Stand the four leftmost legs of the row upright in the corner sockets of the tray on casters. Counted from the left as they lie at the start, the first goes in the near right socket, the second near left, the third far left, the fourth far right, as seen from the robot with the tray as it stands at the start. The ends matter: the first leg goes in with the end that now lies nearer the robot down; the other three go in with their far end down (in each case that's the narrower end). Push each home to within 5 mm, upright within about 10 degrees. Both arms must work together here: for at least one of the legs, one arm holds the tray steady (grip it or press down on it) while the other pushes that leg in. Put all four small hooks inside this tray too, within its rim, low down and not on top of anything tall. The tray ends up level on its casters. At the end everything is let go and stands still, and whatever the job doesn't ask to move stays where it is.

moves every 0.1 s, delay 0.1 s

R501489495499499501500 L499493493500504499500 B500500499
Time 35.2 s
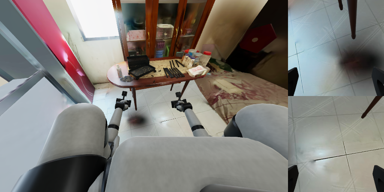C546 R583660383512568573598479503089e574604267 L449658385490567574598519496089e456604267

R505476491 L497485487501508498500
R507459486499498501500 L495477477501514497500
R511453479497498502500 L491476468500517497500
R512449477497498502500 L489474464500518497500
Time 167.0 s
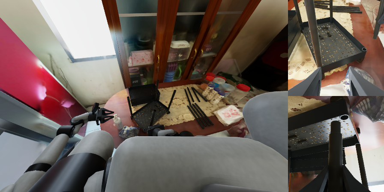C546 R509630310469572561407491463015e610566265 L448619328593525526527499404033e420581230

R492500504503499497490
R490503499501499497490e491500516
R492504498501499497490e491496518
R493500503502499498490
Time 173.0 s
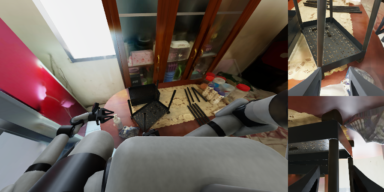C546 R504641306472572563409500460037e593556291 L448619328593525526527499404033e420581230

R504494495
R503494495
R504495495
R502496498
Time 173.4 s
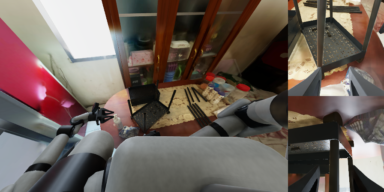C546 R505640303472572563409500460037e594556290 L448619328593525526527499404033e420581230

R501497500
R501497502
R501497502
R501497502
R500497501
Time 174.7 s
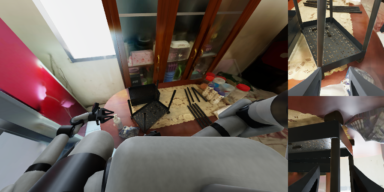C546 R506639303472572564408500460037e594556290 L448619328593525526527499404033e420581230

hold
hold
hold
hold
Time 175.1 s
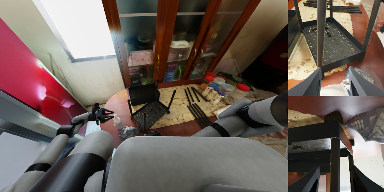C546 R506639303472572564408500460037e594556290 L448619328593525526527499404033e420581230

hold
hold
hold
hold
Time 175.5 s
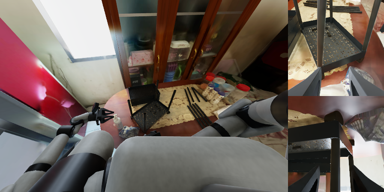C546 R506639303472572564408500460037e594556290 L448619328593525526527499404033e420581230

done
